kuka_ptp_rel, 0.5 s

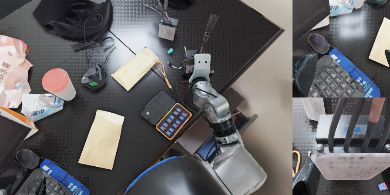R joints -6 -19 -19 -20 34 46 -29, 311 -333 79, 76 -48 -44, -53 -85 2, 66. L joints 1 48 50 -39 -1 82 -82, 230 277 163, 73 -35 -59, -37 -93 9, 82. Camera 85 13 722, 30 -19 -93, -54 -84 0

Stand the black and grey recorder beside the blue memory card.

R: PTP_REL {A1 0.00, A2 -3.89, A3 -3.09, A4 5.63, A5 0.44, A6 -2.31, A7 5.62}
R: GRIP(25.4)
